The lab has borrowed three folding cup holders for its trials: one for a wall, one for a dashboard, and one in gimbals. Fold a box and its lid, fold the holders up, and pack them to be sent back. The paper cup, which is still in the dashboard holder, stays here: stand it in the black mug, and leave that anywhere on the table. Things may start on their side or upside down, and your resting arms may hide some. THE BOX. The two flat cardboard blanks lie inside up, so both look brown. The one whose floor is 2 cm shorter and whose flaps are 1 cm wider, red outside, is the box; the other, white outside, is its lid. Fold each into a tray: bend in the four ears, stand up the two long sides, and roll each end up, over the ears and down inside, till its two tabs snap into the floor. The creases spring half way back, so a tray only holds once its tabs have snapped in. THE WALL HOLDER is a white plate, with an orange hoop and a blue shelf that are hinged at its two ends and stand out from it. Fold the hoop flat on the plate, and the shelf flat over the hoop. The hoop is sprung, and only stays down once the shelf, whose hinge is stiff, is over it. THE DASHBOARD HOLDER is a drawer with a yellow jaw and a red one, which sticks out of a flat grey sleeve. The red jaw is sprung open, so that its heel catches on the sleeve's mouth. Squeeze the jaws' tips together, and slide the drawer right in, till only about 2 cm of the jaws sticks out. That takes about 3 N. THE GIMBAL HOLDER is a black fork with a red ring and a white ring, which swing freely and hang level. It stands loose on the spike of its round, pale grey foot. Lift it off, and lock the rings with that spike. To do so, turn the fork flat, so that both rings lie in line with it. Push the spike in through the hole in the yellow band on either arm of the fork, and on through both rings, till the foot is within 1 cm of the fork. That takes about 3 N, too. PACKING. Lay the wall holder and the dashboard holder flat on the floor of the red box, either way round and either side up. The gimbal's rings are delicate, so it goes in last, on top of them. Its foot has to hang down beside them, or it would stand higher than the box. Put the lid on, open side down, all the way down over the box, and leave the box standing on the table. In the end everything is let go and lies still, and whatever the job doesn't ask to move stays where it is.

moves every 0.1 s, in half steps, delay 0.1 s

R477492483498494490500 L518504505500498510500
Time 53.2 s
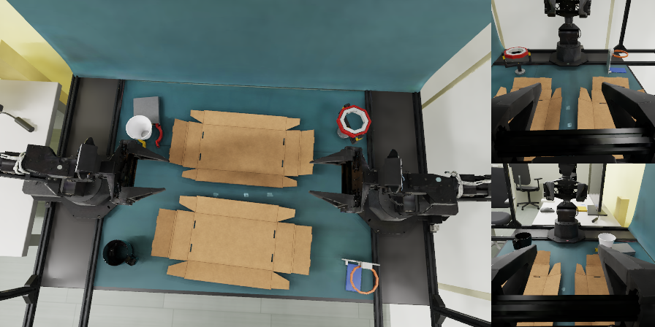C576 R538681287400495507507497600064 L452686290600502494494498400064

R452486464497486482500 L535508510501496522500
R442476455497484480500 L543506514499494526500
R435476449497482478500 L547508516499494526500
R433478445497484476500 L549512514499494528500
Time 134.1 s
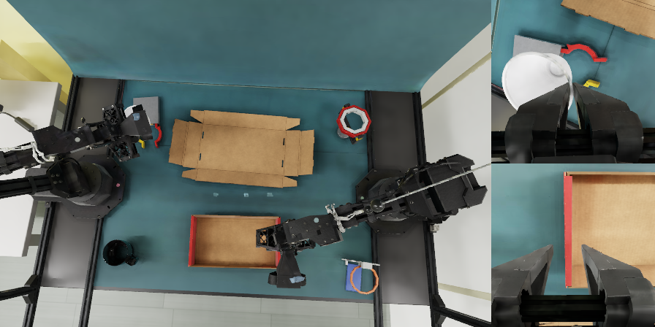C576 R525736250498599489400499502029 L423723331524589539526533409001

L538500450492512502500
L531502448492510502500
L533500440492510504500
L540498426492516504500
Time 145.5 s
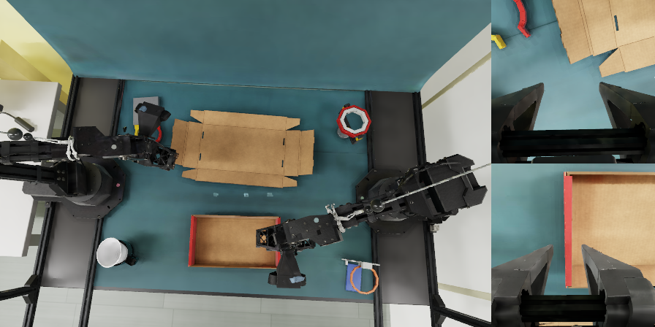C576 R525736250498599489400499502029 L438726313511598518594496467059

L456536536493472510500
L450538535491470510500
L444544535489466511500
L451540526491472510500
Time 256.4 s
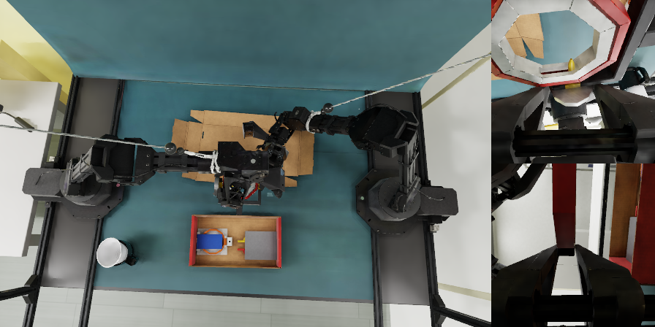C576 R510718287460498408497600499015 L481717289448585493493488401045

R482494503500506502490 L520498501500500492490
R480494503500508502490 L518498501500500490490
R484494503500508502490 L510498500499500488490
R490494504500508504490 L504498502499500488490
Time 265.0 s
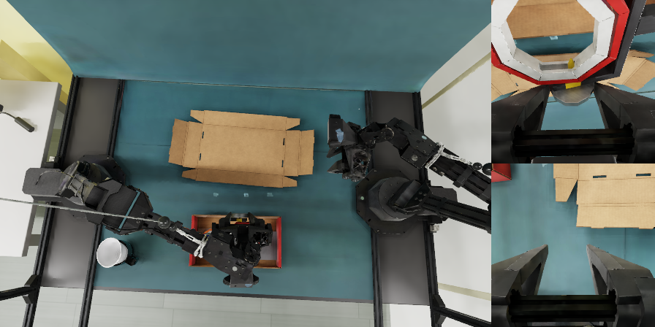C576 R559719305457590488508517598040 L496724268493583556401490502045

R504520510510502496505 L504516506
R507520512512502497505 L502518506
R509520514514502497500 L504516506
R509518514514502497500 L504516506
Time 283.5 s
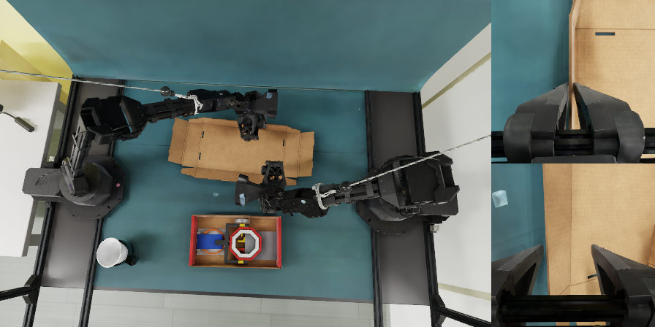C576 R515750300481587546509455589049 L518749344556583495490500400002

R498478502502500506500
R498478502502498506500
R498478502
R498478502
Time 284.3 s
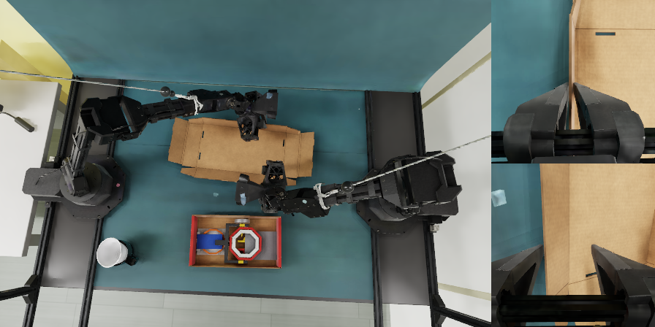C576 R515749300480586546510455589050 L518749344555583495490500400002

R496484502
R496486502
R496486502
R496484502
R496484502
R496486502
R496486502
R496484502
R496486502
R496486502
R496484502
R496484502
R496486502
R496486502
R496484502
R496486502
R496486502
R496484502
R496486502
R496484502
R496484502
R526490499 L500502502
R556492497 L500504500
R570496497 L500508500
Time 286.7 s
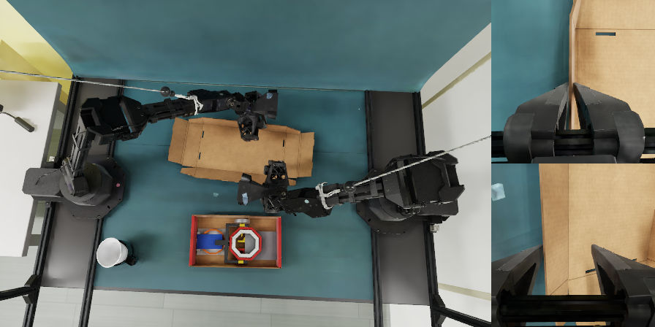C576 R518750300481587546510455589050 L518749344555583495490500400002

R574500494502496504495 L500510500
R578502496502498504495 L500512500
R576502494 L500514500
R547482512 L500514500
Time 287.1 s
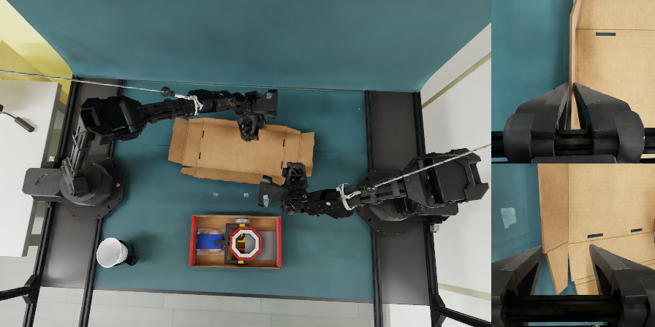C576 R531751299479586546511455589045 L518749344556583495491500400002

R517462529 L500514500
R500450542 L498514500
R498448550 L498514502
R510452546489502511500 L498514498
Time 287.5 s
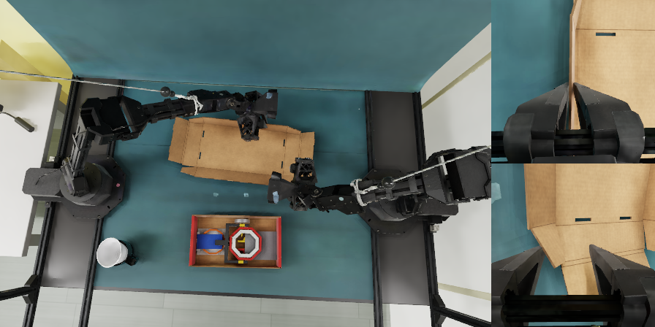C576 R535746302479586546508455589045 L518749344556583495491500400002

R520454539477500521500 L498514498
R532460536471500525505 L498514498
R540466534469502528505 L498514498
R526484549471504523500 L498514498
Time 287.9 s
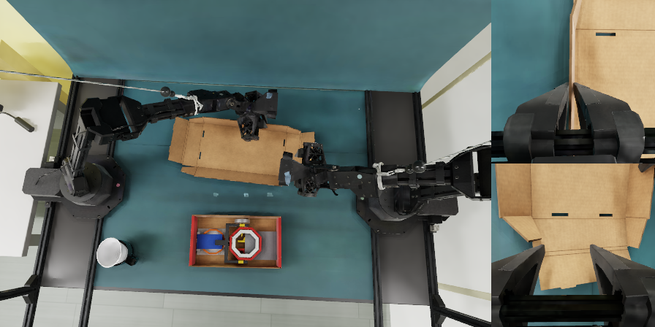C576 R539738309469589534509467594048 L518749344556582495491500400002

R511502568473504519500 L498514498
R503510562479506515500 L498514498
R499510568479508515500 L498514498
R494510572479504517500 L498512498
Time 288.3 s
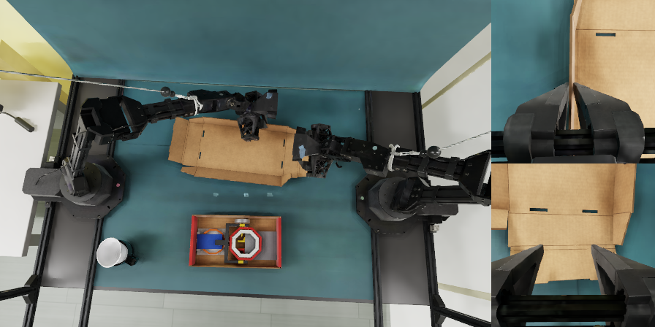C576 R543738319460589521510481598050 L518749344556582495491500400002

R491504571481508517500 L496512498
R492504575479510517500 L496512500
R490504577479506517500 L496512498
R493502570481506515500 L496512498
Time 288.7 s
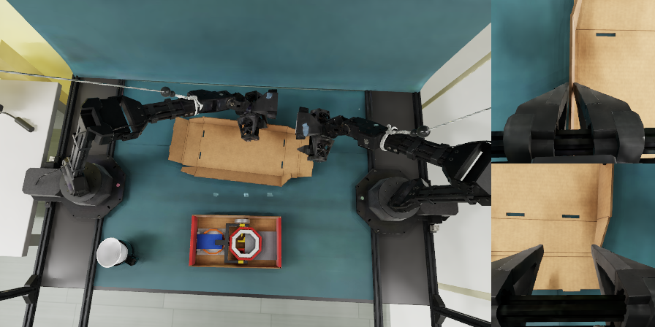C576 R543741330454588510510494599050 L518749344556582495491500400002

R494528542489506511500 L496512500
R489554515496504506500 L496512500
R488550503 L496512498
R490532468 L496512500
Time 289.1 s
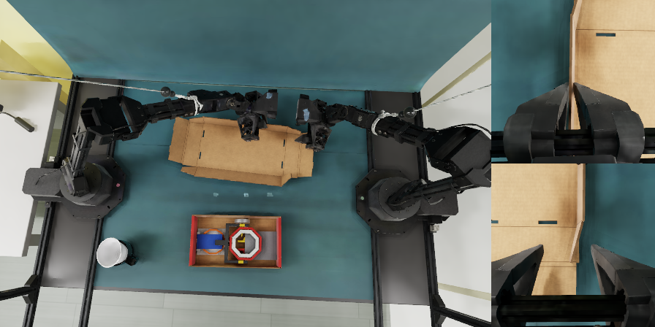C576 R542747337450586506512500599050 L518749344556582495491500400002

R483512439 L496512498
R485504443 L496512498
R478496451 L496512500
R472496455 L496512498
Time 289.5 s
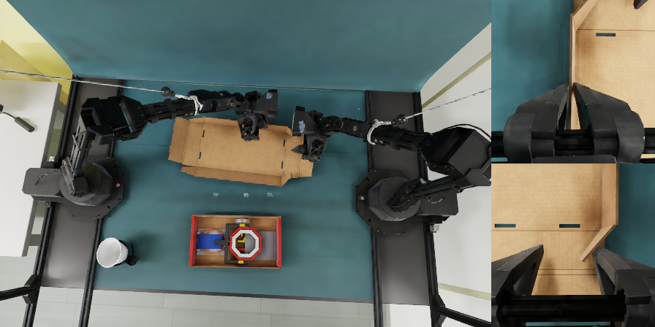C576 R539750329450586506513500599050 L518749344556582495491500400002

R500484462500498500495 L496512498
R533474474500498500495 L496512498
R556464489500500500492 L496512498
R562464497500502500494 L496512498
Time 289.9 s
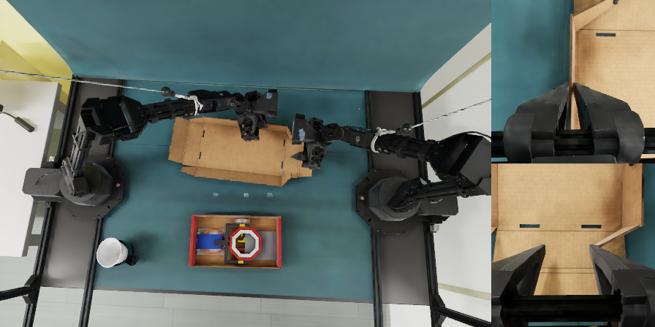C576 R540747323450586506512500599044 L518749344556582495491500400002

R565478479500502500492 L496512498
R566492457500502498494 L496510500
R544500464 L496512498
R540504462500500498494 L498510500
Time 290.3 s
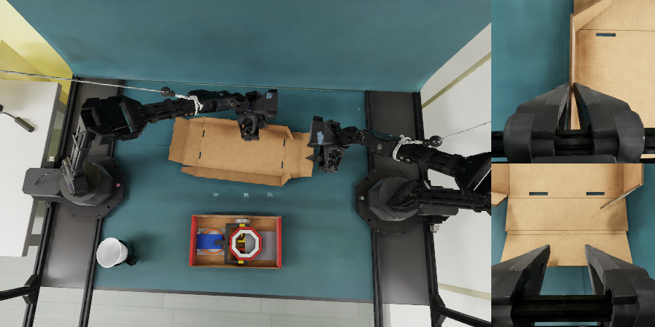C576 R551744319450586507513500599035 L518749344557582495491500400002

R542504460498498498495 L496512498
R540504458 L498510500
R525518473 L496512498
R511528489498502502500 L498510500
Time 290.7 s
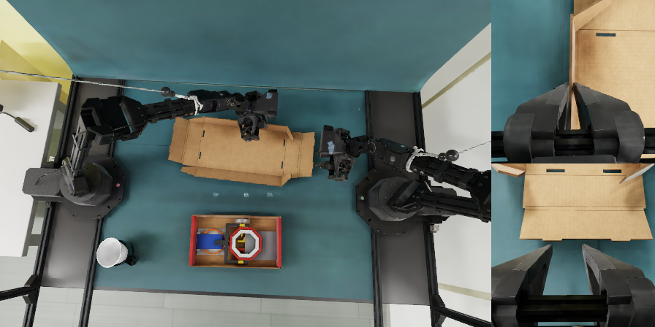C576 R557744313450586506512500599031 L518749344557582495491500400002

R504532496 L496512498
R502524498 L498510500
R502520500 L498510500
R502520500498502500500 L498510500
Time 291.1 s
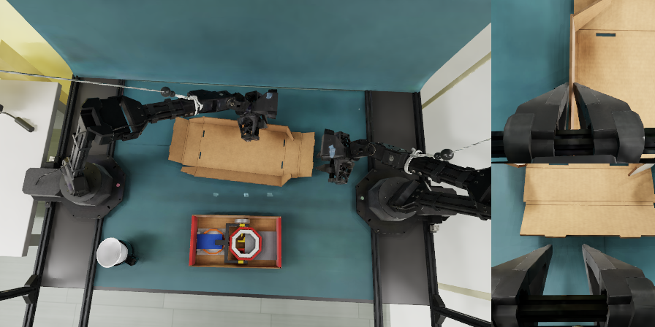C576 R557747312449586506512500599031 L518749344557582495491500400002

R502522498 L498510500
R504522498498502502500 L498510500
R504522498 L498510500
R504520500 L498510500
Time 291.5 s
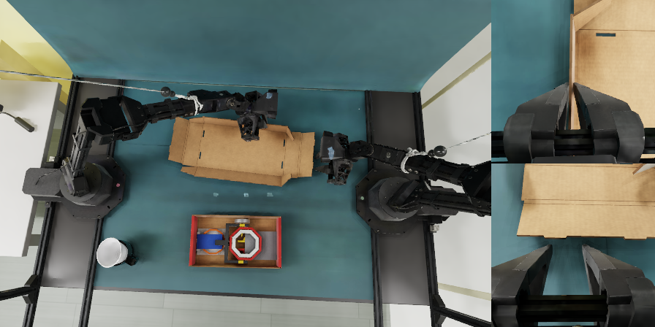C576 R557751312448585507511499599031 L518749344557582495491500400002

R504514500 L496510500
R504508498 L498510500
R506506498 L496510500
R506506498 L498510500
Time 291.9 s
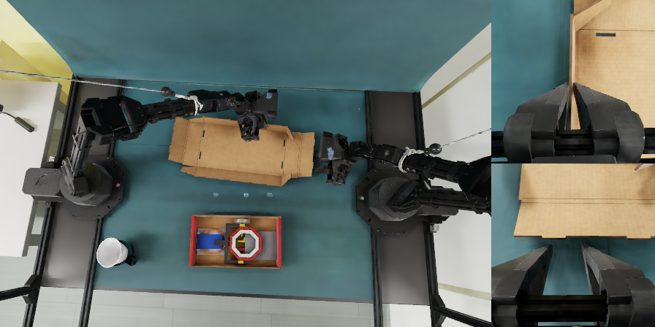C576 R557752312448585507512500599031 L518749344557582495491500400002

R504506498 L498510500
R504506498 L498510500
R504504498 L498510500
R506504498 L498510500
R506504498 L498510500
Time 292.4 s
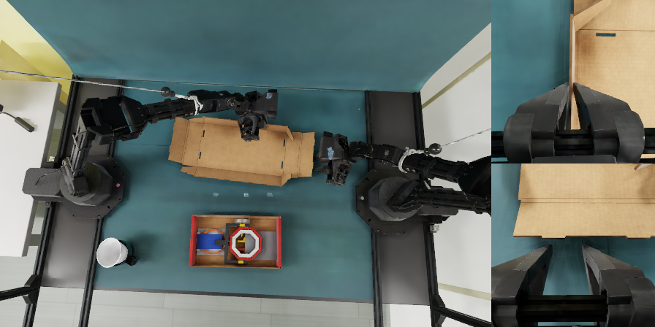C576 R557752312448585507512500599031 L518749344557582495491500400002

R504506498 L496510500
R504504500 L498510500
R504504498 L498510500
R504504498 L498510500
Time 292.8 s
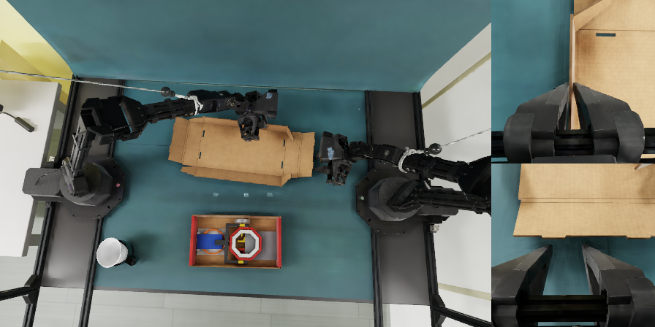C576 R557752312448585507512500599031 L518749344557582495491500400002

R490504500 L496512500
R474502503 L498510500
R468486504 L496512498
R470470505 L496512500
R472458505 L496512500
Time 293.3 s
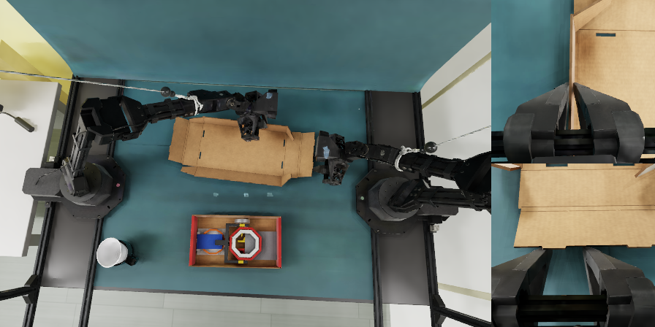C576 R554752312449586506514501599031 L518749344557582495491500400002

R470450507 L496512498
R462458504504494494500 L496512500
R456468500501496486500 L496512498
R452500494504494492500 L496512500
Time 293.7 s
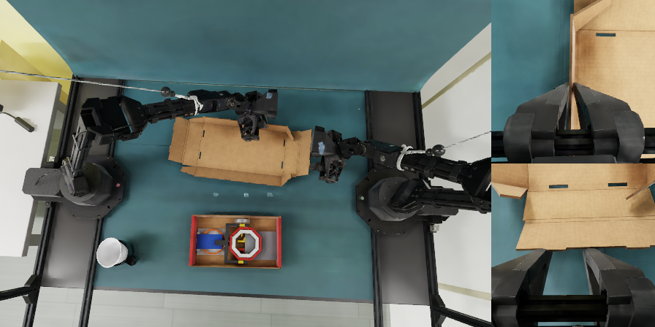C576 R550745312451587506515502599031 L518749344557582495491500400002

R452528494504494502500 L496512498
R458526500504498506500 L496512498
R466514504 L496512498
R470504505 L496512498
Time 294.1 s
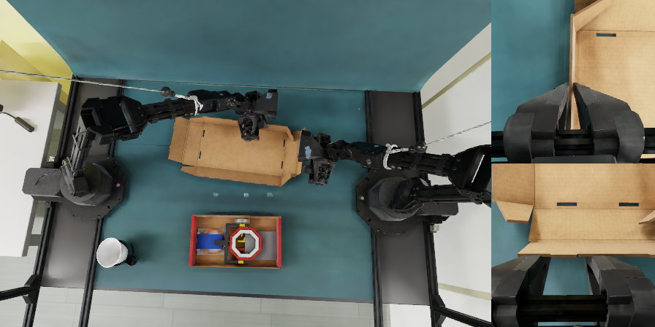C576 R543749311452588506513501599031 L518749344557582495491500400002

R472500507 L496512498
R484500497 L496512498
R497500484 L496512498
R507504474 L496512498
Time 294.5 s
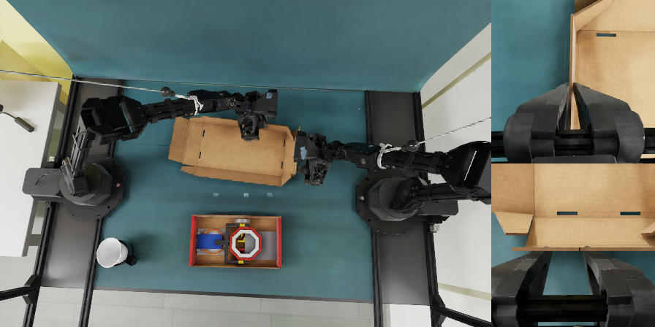C576 R540749311452587506513500599031 L518749344557582495491500400002

R514506467 L496512498
R512500459492512498507 L496512498
R504494452484526497507 L496512498
R499488446480530497512 L496512498
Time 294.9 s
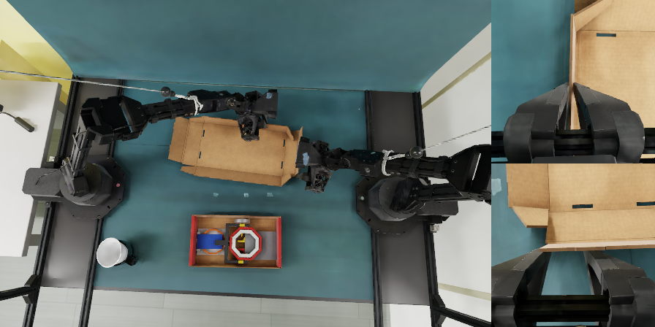C576 R542750305452587506520504598035 L518749344557582495491500400002

R501488444482528495508 L496512498
R501488444482528495512 L496512498
R499488446482528495508 L496512498
R498490466490516497500 L496512498
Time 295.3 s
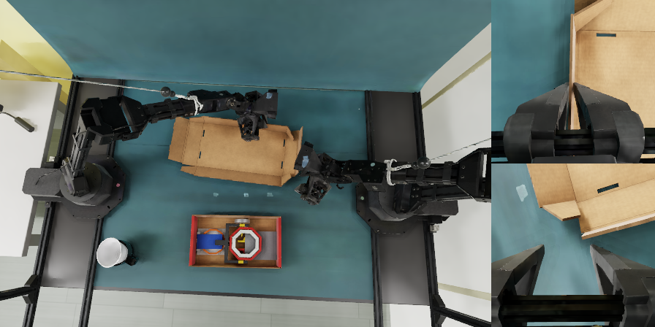C576 R542748295455589503542518589049 L518749344557582495491500400002

R491494484502518500500 L496512498
R482494495510530502500 L496512498
R476494493516532501500 L496512498
R474494493520528501500 L496512498
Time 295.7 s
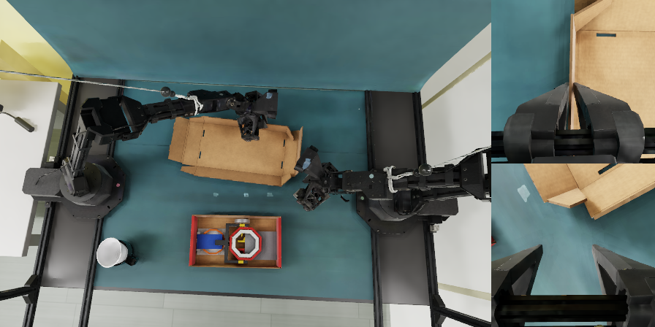C576 R542748291458590510560519577051 L518749344557582495491500400002

R474494495520528499505 L496512498
R476494497520530499505 L496512498
R476492497520532499505 L496512498
R476492495518534499500 L496512498
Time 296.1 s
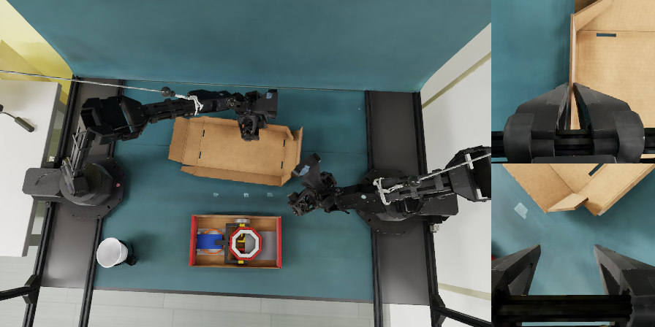C576 R539748290464589527577513562056 L518749344557582495491500400002

R482494497512520499500 L496512498
R482494497512520499500 L496512498
R480494497512528499500 L496512498
R484494497510522500500 L496512498
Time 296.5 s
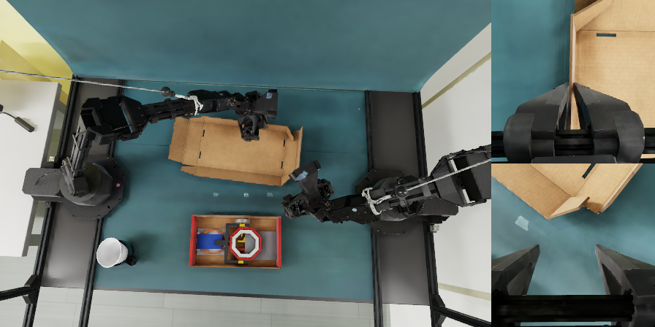C576 R537747289471587538587508548058 L518749344557582495491500400002

R486494495512524499500 L496512498
R482494495512530501500 L496512498
R484494497510522500500 L496512498
R490494498506510500500 L496512498
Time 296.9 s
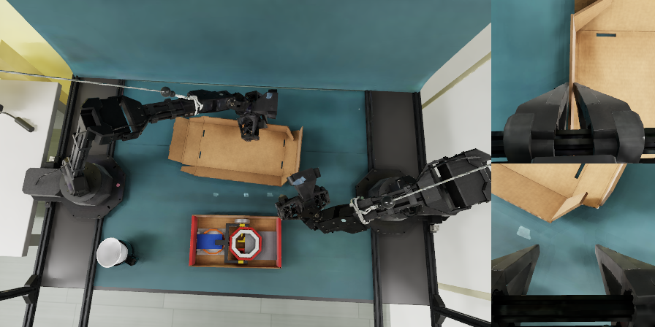C576 R535747288479585548594506533058 L518749344557582495491500400002

R494494500 L496512498
R494496500 L496512498
R494496500 L496512498
R492494500 L496512498
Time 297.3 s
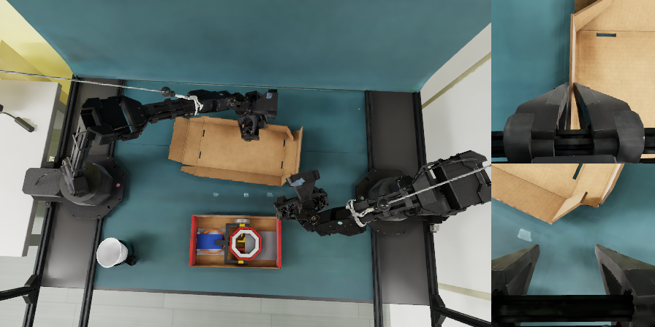C576 R535747288481585549595505529058 L518749344557582495491500400002

R492494500 L496512498
R494496500 L496512498
R494496500 L496512498
R494496500 L496512498
R494494500 L496512498
R494494500 L496512498
R494494500 L496512500
R494494500 L496512498
R490508502504512504500 L496512498
R488520505504524506500 L496512498
R490530504504530508505 L496512498
R490532506506532508505 L496512498
R495522520504520500500 L496512498
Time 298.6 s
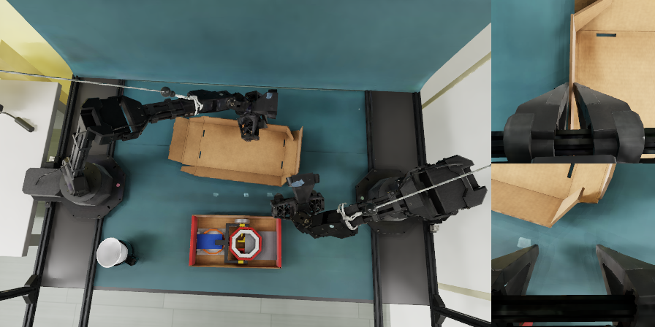C576 R533751289485583553599509514061 L518749344557582495491500400002

R500510534504506494500 L496512498
R504502546 L496512498
R505500552500502500500 L496512498
R508496548501502512500 L496512498
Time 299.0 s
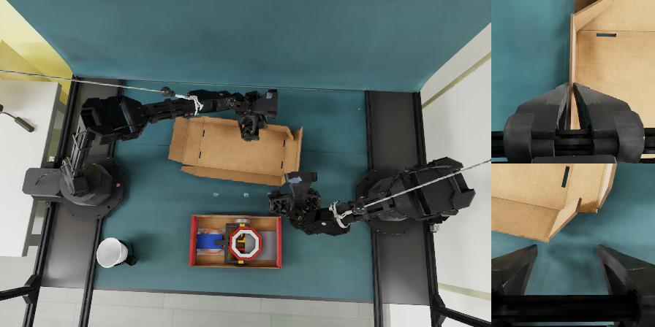C576 R533753293489583555599507509062 L518749344557582495491500400002

R512492543499500522500 L496512498
R512492531501500520500 L496512498
R512490533501502514500 L496512498
R512490531500504510500 L496512498
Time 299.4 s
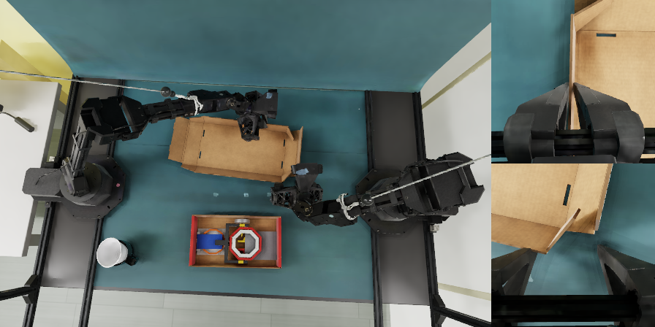C576 R533753297479581554598519510063 L519749344557582495491500400002

R511492529500504506500 L496512498
R511492527500496502500 L496512498
R511492527498486498500 L496512498
R511490527498480496500 L496512498
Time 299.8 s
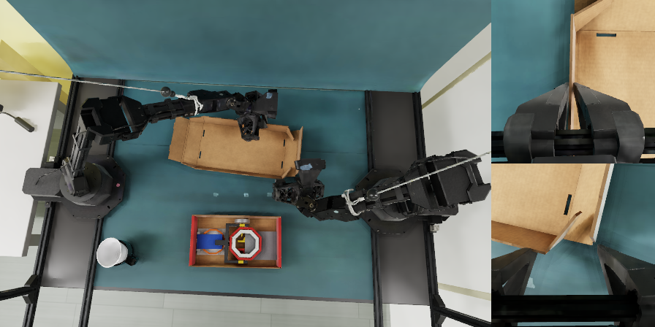C576 R533751300474581553597522512063 L519749344557582495491500400002

R511490527496480496500 L496512498
R511494521498488498500 L496512498
R511498517 L496512498
R511502513 L496512498
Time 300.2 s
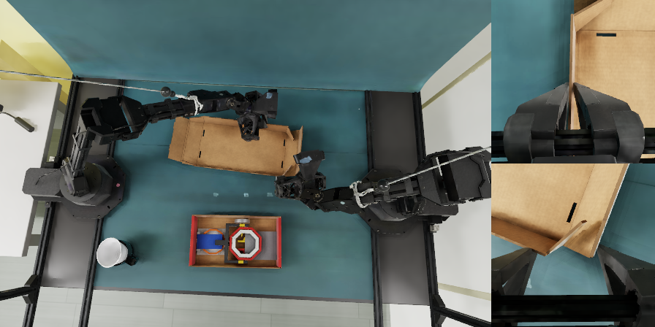C576 R533750302469582548595522523063 L519749344557582495491500400002

R511502513 L496512498
R511500513 L496512498
R511502513 L496512498
R511500513 L496512498
R511502513 L496512498
R511500513 L496512498
R511500513 L496512498
R511502511 L496512498
R511500513 L496512498
R511502513 L496512498
R511504513 L496512498
R511506513 L496512498
R507504516502492494500 L496512498
R503504518502482492500 L496512498
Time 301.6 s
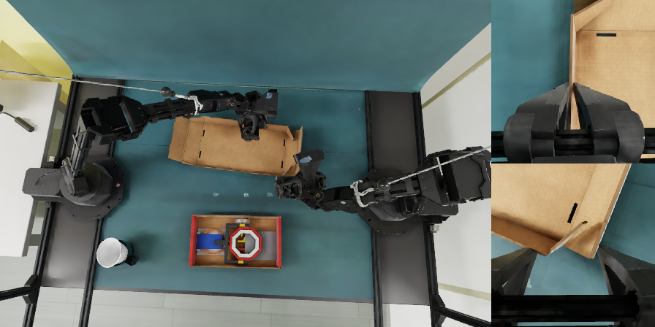C576 R533750302468582547594522525063 L519749344557582495491500400002

R499502520502476490493 L496512498
R497500520500476490493 L496512498
R497496518503476484492 L496512498
R495492518507476476495 L496512498
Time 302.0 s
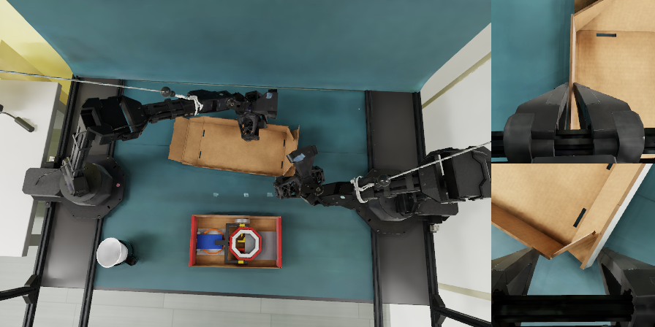C576 R532750303467584543590515541056 L519749344557582495491500400002

R491490516509476472494 L496512498
R489490517511476471500 L496512498
R489488517515484473500 L496512498
R491488516521492473500 L496512498
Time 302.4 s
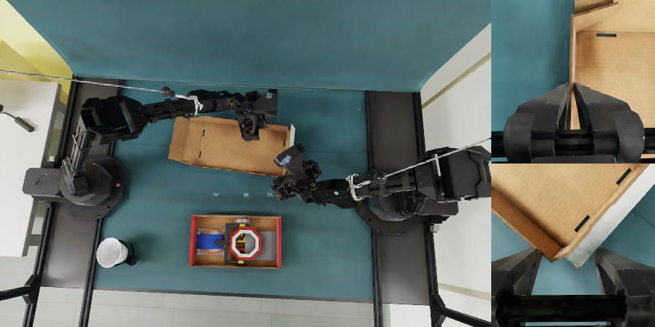C576 R531749304474587543582496557050 L519749344557582495491501400002

R491488512523494473500 L496512498
R490488508525492473500 L496512498
R491486510525492475500 L496512498
R491486510525492475500 L496512498
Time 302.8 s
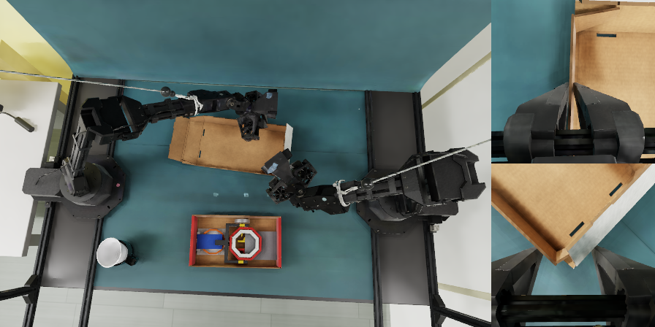C576 R530748305487584553577475559050 L519749344557582495491501400002

R491484510525490477500 L496512498
R489484511525490479500 L496512498
R489482511525490481500 L496512498
R489484511523490483500 L496512498
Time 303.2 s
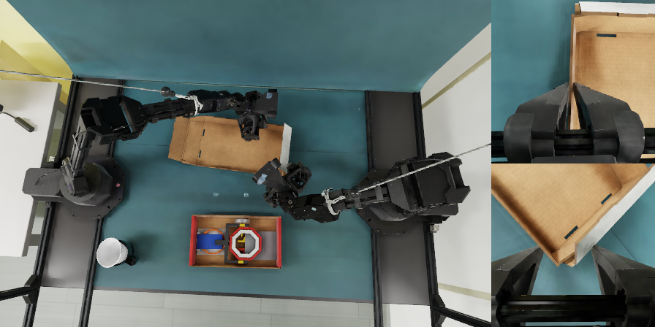C576 R529747305496577564568455559050 L519749344557582495491501400002

R485486513516492491500 L496512498
R481490513508494498500 L496512498
R477492513502494502500 L496510498
R475494511500494504500 L496512498
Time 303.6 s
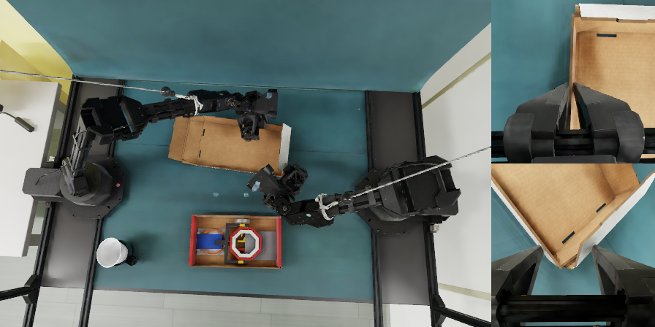C576 R527746305497572569561447558050 L519749344557582495491501400002

R481496513 L496512498
R483498513494500504500 L496512498
R483502511488500507500 L496512498
R481504513486502509500 L496512498
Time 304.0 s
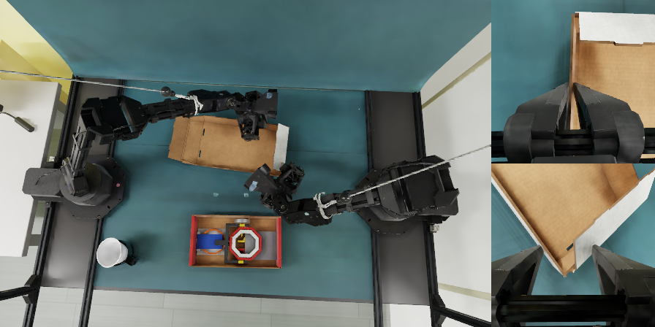C576 R524746306495573568560448561050 L519749344557582495491501400002

R481502511484502509500 L496512498
R485502511488502509500 L496512498
R489500511492502506500 L496512496
R493500510496502504495 L496510496
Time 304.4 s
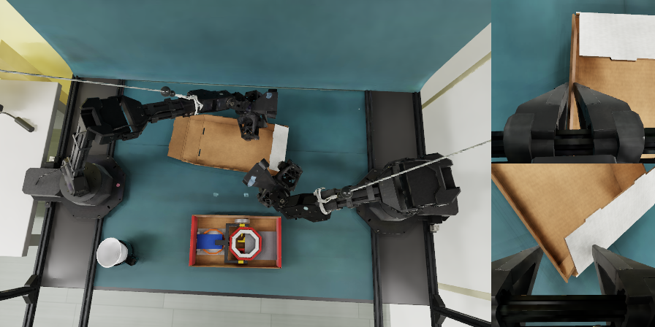C576 R523746306493577563562454564050 L518749345557582496491501400002

R493500510498502504495 L498510494
R493500510 L498510494
R492500508 L496510496
R492500508 L496510496
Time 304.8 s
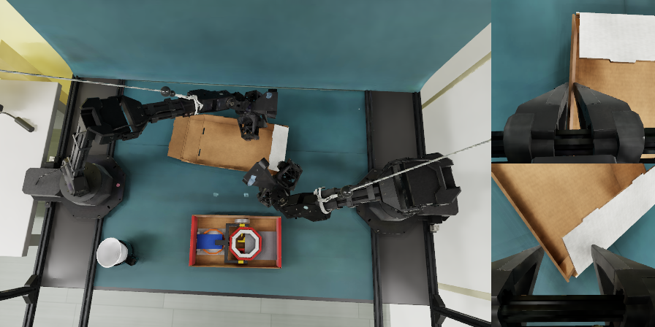C576 R523746306493578563562454564048 L518749345557582496491501400002

R492500508 L496510496
R492500508498502504507 L498510494
R492500508 L496510496
R492500508 L496510496
R492500508 L496510496
R492500508 L496510496
R492500508 L496510496
R492500508 L498510494
R492500508 L498510496
R492500508 L496510496
R492502504490488506514 L496510496
R492504498485474511500 L498510494
R496502498481466513505 L498510494
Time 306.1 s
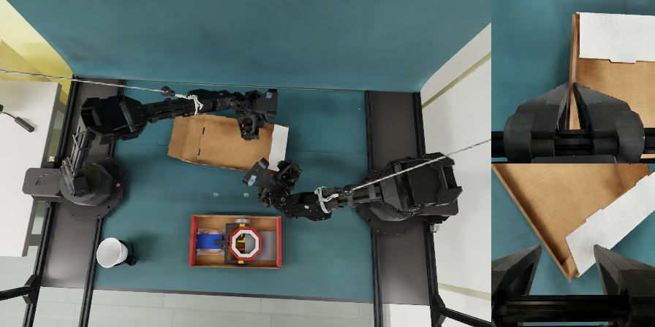C576 R522747305489579560560457568058 L518749345557582496490501400002

R500500502481464513500 L498510494
R504500502484462509500 L498510494
R506502502490460502500 L498510494
R510504502496460500500 L498510494
